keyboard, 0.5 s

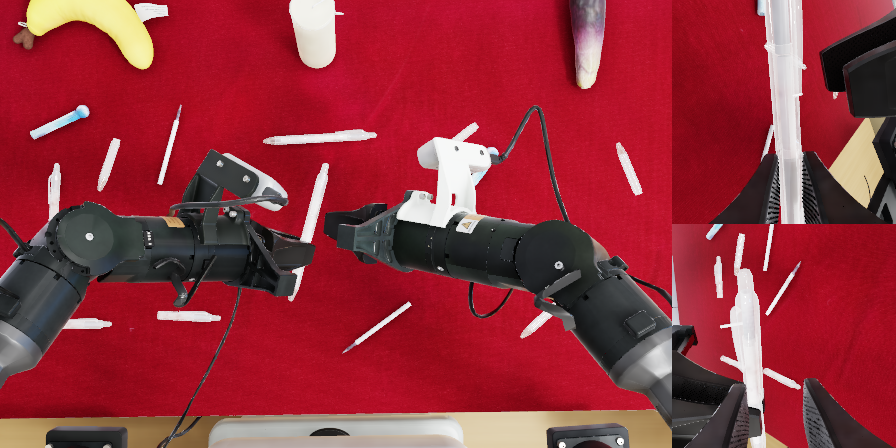R 7 642 32, -75 64 17, 66 75 4, 26. L -43 660 5, 75 66 0, 61 -69 -38, 10. Camera 853, -1 100 5, 100 1 0

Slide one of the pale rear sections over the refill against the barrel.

R> d44 f36 w31 k7 e13 l12 L> d4 f29 w19 i7 e15 j10 x10
